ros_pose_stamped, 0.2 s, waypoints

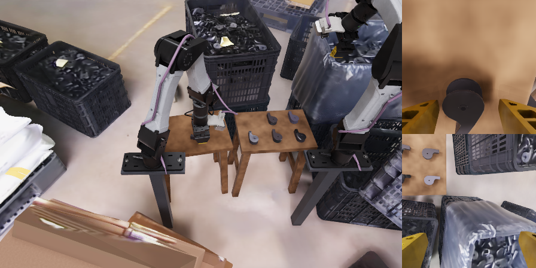R 330 -303 780, 36 23 -90, 91 12 40, 88. L 211 151 425, -1 1 -100, -99 -14 1, 56. Camera -521 161 1332, 63 -1 -78, -2 -100 0
right_pose: {position: {x: 0.3305, y: -0.3029, z: 0.7800}, orientation: {x: 0.629, y: 0.745, z: 0.212, w: 0.064}}
right_gripper: {position: 0.0882}
left_pose: {position: {x: 0.2108, y: 0.1507, z: 0.4249}, orientation: {x: 0.755, y: -0.655, z: -0.006, w: 0.002}}
left_gripper: {position: 0.0563}

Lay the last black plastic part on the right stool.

right_pose: {position: {x: 0.3306, y: -0.3030, z: 0.7799}, orientation: {x: 0.630, y: 0.745, z: 0.212, w: 0.064}}
right_gripper: {position: 0.0889}
left_pose: {position: {x: 0.2146, y: 0.1483, z: 0.4181}, orientation: {x: 0.751, y: -0.660, z: 0.001, w: 0.001}}
left_gripper: {position: 0.0557}
